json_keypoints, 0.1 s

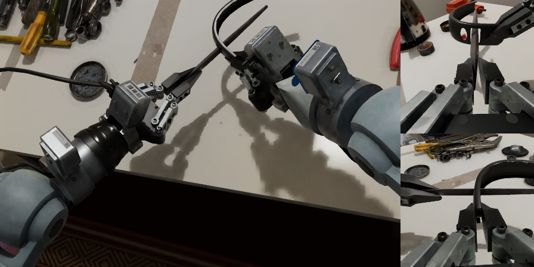R 527 -29 87, 57 72 -40, 79 -62 1, 8. L 504 24 88, 77 -58 -26, -63 -75 -18, 8. Camera 149 -202 713, 37 29 -88, 11 -96 -27
{"right": {"points": [459.0, -115.3, 134.5, 516.2, -20.1, 86.8, 538.3, -37.5, 87.0]}, "left": {"points": [411.2, 93.6, 118.7, 494.8, 13.2, 85.0, 512.5, 34.2, 90.0]}}

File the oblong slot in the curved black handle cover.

{"right": {"points": [460.5, -116.9, 134.6, 521.5, -24.6, 87.0, 537.2, -37.1, 87.2]}, "left": {"points": [389.7, 113.5, 115.5, 475.4, 36.0, 81.9, 488.1, 51.0, 85.5]}}
